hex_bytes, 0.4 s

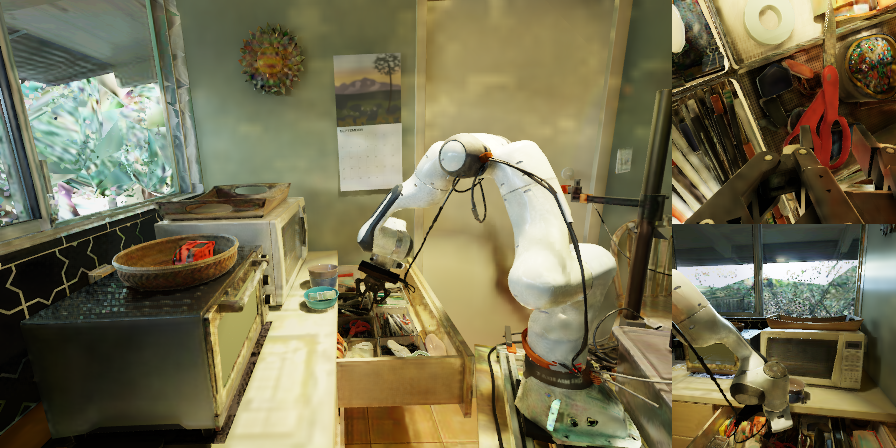R 87 574 1108, -34 94 -7, -89 -30 34, 35. Camera 740, -1 22 97, 100 4 0

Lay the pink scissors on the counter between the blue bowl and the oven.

7FE7FD8D97FD7FA7ED991
